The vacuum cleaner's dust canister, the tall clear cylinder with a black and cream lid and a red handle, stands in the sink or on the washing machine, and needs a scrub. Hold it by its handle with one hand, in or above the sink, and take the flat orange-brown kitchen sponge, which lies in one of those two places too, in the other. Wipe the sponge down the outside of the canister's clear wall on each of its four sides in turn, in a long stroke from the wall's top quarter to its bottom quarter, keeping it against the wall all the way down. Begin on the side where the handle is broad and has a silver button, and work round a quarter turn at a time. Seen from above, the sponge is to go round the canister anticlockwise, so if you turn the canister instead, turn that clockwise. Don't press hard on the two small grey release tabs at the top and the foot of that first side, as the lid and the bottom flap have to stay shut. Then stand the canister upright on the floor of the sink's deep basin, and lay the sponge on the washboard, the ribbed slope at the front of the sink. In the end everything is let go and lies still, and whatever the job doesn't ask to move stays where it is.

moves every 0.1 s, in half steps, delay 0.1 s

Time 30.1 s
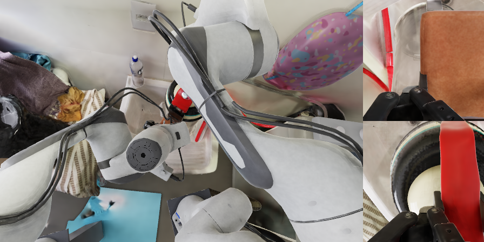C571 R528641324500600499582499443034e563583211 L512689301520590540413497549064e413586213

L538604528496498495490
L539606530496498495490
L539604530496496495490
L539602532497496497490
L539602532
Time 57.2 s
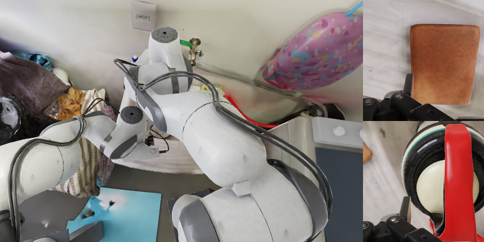C571 R506692340503600498549500587087e535581236 L479739290499599488401497485088e420599234

R512462477498500494500 L474472458493500498500
R514488483 L489494472492500496500
R515498487 L498502480492500494500
R515500487 L503502484492502494500
R510498491 L503500491494502495500
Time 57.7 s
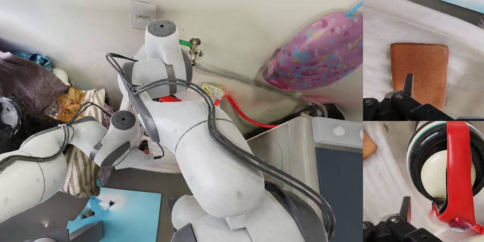C571 R507688337505600498549499587087e532581229 L475735286499599487401497484088e417593227

R505496494 L503500495
R501496497 L503500497
R499496498
R500496500
R500496500
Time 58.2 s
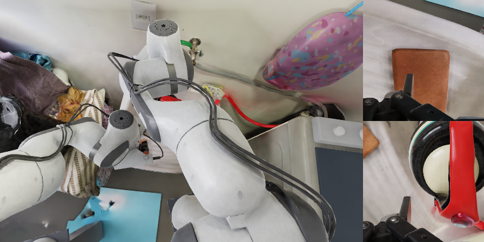C571 R507688337506600497549500587087e532581229 L476735285500599485401498485088e416593228

R500496500
hold
hold
hold
hold
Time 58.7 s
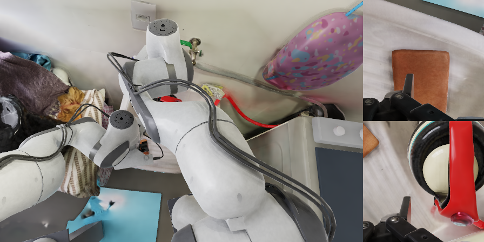C571 R507687337506600497549500587087e532581229 L476735285500599485401498485088e416593228

hold
hold
hold
hold
hold
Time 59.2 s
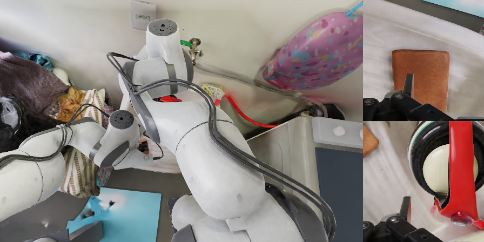C571 R507687337506600497549500587087e532581229 L476735285500599485401498485088e416593228

hold
hold
hold
hold
hold
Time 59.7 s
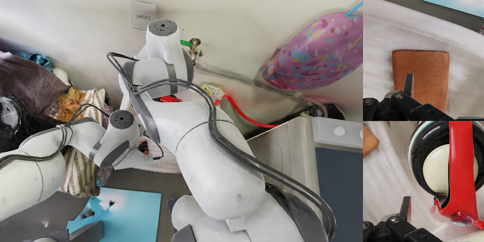C571 R507687337506600497549500587087e532581229 L476735285500599485401498485088e416593228

done
